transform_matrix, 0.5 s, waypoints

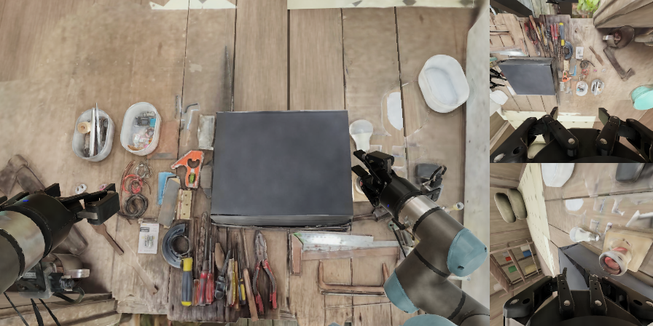R 509 -185 127, 69 48 -54, -61 -1 -79, 40. L 380 307 438, 50 1 -86, -1 100 0, 87. Camera 276 -3 1029, 24 9 -97, 3 -100 -9
right matrix: 0.386 -0.608 0.694 0.509 -0.876 -0.006 0.482 -0.185 -0.289 -0.794 -0.535 0.127; gripper: 0.040
left matrix: -0.864 -0.008 0.503 0.380 -0.004 1.000 0.008 0.307 -0.503 0.005 -0.864 0.438; gripper: 0.087

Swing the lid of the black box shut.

right matrix: 0.415 -0.605 0.679 0.501 -0.856 -0.009 0.516 -0.192 -0.306 -0.796 -0.522 0.141; gripper: 0.041
